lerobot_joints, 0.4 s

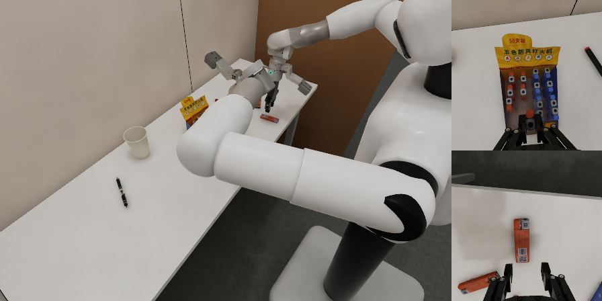R joints 106 39 -122 -75 -33 -59 37, 477 -249 73, 3 3 -100, -20 98 2, 39. L joints -97 20 100 -93 -136 6 68, 556 5 185, 67 -5 -74, -5 -100 3, 12. Camera 64 535 750, 44 -51 -74, -77 -64 -1
{"right_j1.pos": 106.4, "right_j2.pos": 38.6, "right_j3.pos": -122.5, "right_j4.pos": -75.3, "right_j5.pos": -33.1, "right_j6.pos": -59.1, "right_j7.pos": 37.0, "right_grip.pos": 54, "left_j1.pos": -97.0, "left_j2.pos": 19.8, "left_j3.pos": 100.0, "left_j4.pos": -92.6, "left_j5.pos": -135.9, "left_j6.pos": 5.9, "left_j7.pos": 67.6, "left_grip.pos": 16}

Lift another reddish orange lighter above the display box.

{"right_j1.pos": 106.6, "right_j2.pos": 36.0, "right_j3.pos": -125.5, "right_j4.pos": -72.7, "right_j5.pos": -32.8, "right_j6.pos": -59.6, "right_j7.pos": 35.4, "right_grip.pos": 55, "left_j1.pos": -94.7, "left_j2.pos": 18.6, "left_j3.pos": 99.1, "left_j4.pos": -91.2, "left_j5.pos": -133.9, "left_j6.pos": 5.3, "left_j7.pos": 70.2, "left_grip.pos": 0}
